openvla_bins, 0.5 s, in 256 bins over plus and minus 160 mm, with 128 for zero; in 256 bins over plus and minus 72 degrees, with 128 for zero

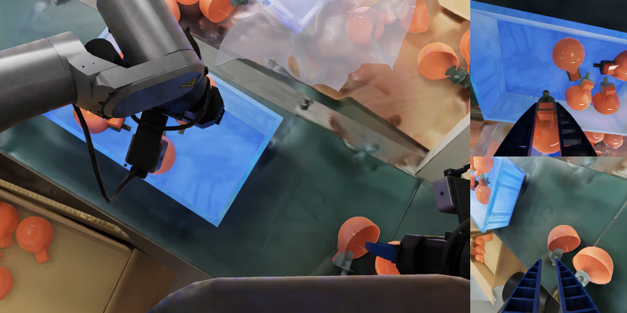R 202 131 823, -53 -2 85, 84 13 53, 20. L -72 -62 865, 4 21 98, -94 -34 11, 26. Camera 930, 0 -29 -96

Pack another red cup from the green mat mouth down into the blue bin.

118 127 143 125 128 127 49 128 132 145 128 130 132 0
